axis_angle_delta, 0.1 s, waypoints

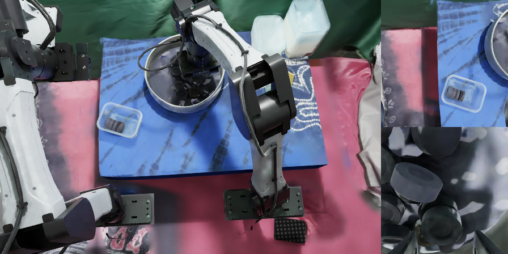R 353 -43 74, -4 0 -100, 19 -98 -1, 46. L 277 239 306, 46 -1 -89, -2 -100 1, 98. Camera -46 -12 869, 30 0 -95, -5 -100 -1

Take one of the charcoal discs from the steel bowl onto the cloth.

right position: 0.1 0.4 0.1; rotation: 0.03 -0.95 -0.30 1.2; gripper: 4.6
left position: 0.0 0.0 0.0
